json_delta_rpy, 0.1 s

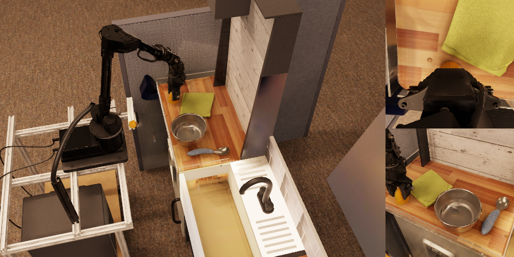R 240 153 29, -3 -1 -100, 12 -99 1, 29. Camera 78 -825 1038, 15 62 -77, 97 -23 0

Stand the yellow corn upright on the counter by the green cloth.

{"arm": {"position": {"x": -0.1, "y": -0.4, "z": -0.6}, "rotation": {"roll": 0.1, "pitch": -0.1, "yaw": -0.1}, "grip": 0.94}}
